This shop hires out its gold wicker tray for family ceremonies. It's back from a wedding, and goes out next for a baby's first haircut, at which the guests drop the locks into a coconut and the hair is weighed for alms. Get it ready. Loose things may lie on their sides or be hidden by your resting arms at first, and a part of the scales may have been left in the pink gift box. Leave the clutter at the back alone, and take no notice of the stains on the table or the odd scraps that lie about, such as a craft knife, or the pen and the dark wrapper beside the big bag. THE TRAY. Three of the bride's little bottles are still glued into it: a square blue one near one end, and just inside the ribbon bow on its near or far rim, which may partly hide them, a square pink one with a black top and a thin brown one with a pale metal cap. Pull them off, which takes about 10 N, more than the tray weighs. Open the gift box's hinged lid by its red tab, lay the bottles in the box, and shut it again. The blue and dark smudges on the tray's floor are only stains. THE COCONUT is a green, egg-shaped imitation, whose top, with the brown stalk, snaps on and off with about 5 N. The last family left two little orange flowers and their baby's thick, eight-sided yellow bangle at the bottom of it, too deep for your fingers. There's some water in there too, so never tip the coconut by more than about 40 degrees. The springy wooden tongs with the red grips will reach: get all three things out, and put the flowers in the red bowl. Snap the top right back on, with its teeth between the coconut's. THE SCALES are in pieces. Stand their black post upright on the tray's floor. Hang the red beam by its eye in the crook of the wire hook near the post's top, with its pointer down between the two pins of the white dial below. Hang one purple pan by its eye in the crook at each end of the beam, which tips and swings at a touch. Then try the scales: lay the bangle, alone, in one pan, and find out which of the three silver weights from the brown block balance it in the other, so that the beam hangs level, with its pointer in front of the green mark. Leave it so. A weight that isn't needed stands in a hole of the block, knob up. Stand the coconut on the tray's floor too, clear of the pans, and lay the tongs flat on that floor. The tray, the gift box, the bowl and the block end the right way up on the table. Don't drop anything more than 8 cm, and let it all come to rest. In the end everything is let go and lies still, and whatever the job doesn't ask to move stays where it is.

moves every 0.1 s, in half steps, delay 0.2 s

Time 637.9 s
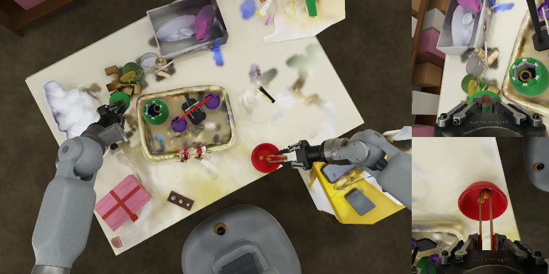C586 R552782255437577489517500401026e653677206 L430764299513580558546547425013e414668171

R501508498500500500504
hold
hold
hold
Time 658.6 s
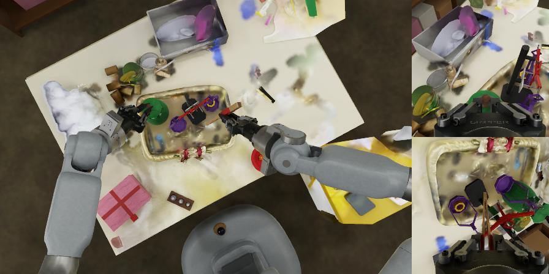C586 R506762289446575538416449482019e627674237 L451767297539576551580500440013e416679173

R485506495470516515490e497520503 Le503486503
R483510494470516515490e494522504 Le503484503
R485516495468518512490 L496502499
R483520494469516511490 L496502499
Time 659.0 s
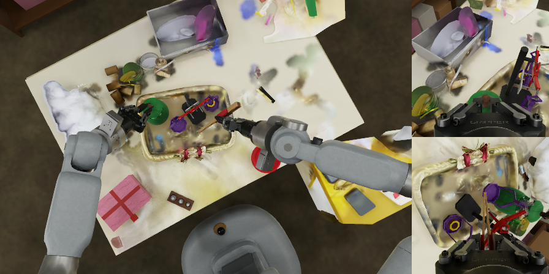C586 R503763286442577527421439506019e626676237 L452766297540576551580499439013e416678173

R481524494468514512490
R483528494468514512490
R485534495469516511490
R481536494469516511490
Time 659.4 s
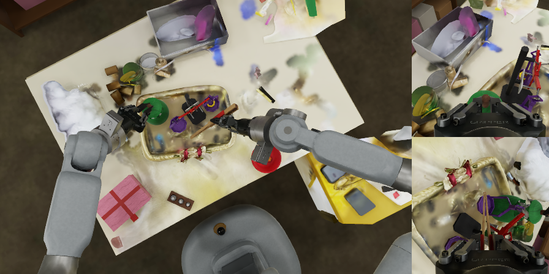C586 R500767284438577516428436527019e624679239 L451766297540576551580499440013e416678173

R480540491467514510490
R481544494467514510490
R482546496467514510490e476544509 Le503488503
R483550494466514507490e475548506 Le503486503
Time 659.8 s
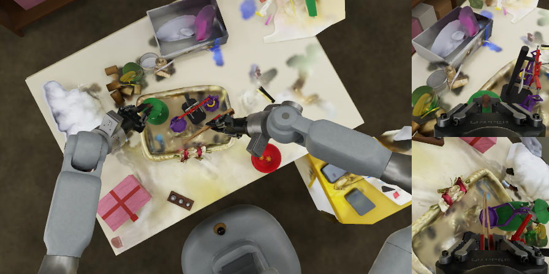C586 R495776281432574503439442553019e619685241 L451767297540576551580499439013e416677173

R480552495466516507490
R480554495466516507490 L504502501
R485558495465514505490
R486558497465514503490
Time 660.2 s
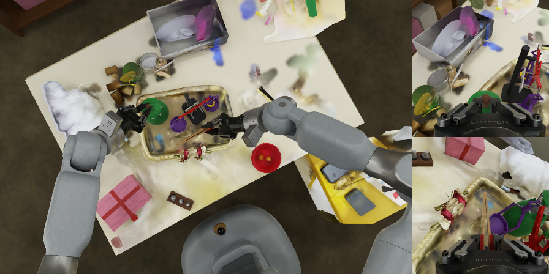C586 R491786278427568491449455573019e613693243 L451767297539576551580499440013e416676174

R485556501467514504490
R487556502465514503490
R492554506466516499490
R495546509471514499490e464550494
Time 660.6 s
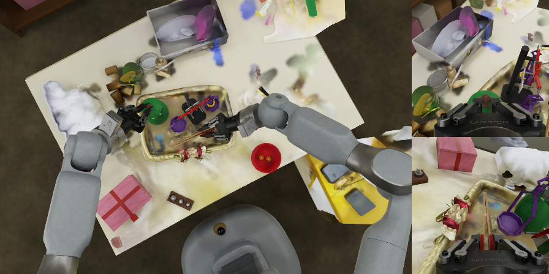C586 R488797276424562480457475587019e605702244 L451767297539576551580499440013e417676174

R496532507482510498490e475540494
R497526509485510499490
R497520508485506499490
R500522506486506497490 Le503488503
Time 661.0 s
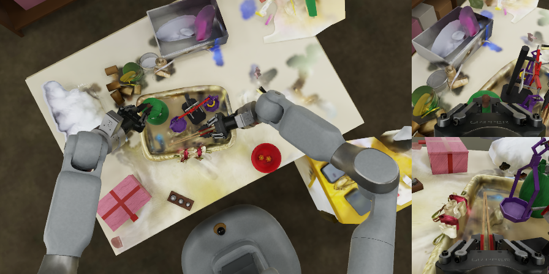C586 R487804276423559476464491593019e599710243 L451767297539576551580499440013e417676174

R499514508492506497490 Le503488503
R501512504
R499510504
R497512501
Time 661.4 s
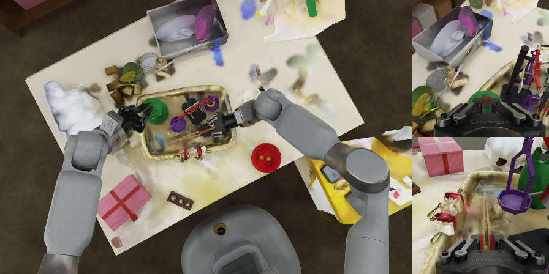C586 R487807277423559475467497594019e596712243 L451767297540576551580499439013e417675174

R497512501
R497512501
R499508502500500500522
R500504500500500500522
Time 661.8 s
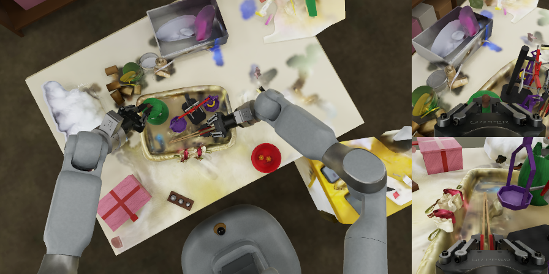C586 R487810277423559475467497595019e595714243 L451767297540576551580499440013e417675174

R499500502500500500518
R497500501499500502505
hold
hold
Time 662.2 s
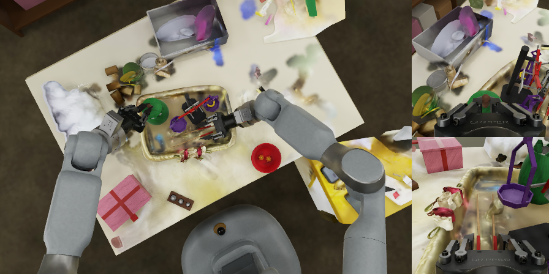C586 R487810277423558475467498594039e594714242 L451767297540576551580499440013e417675174

hold
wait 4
R523482508
R544464513
R534436499500490500500
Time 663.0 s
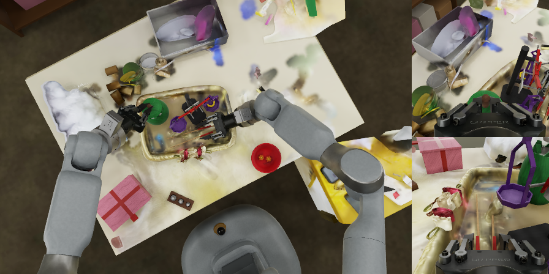C586 R488809277423558474467498594039e595713243 L451767297540576551580499440013e417675174

R507414473497478501500
R485426451499474504483
R488452443499478504483e511492499
R492468432497478501487e510500497
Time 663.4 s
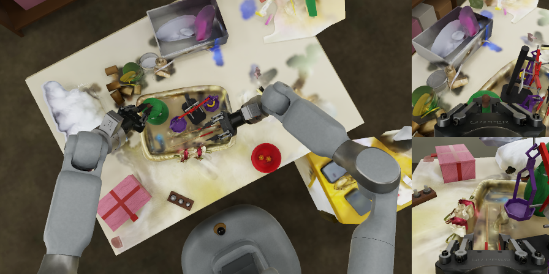C586 R491795273426557465456498590035e600708244 L451767297540576551580499440013e417675174

R492480461497488501500
R491492459499488502500
R488498443499486502500
R482500424497482501500
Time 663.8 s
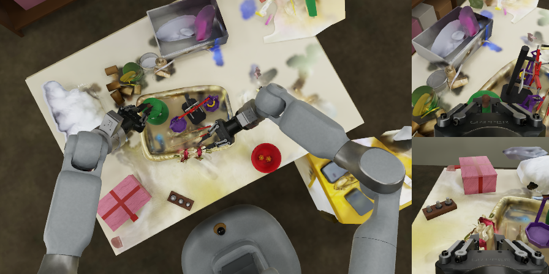C586 R490791263430556456446499584022e601707244 L451767297540576551580499440013e417675174

R490504450497488501500
R487508451498488499500
R484516442500486500500
R475518424497482501500
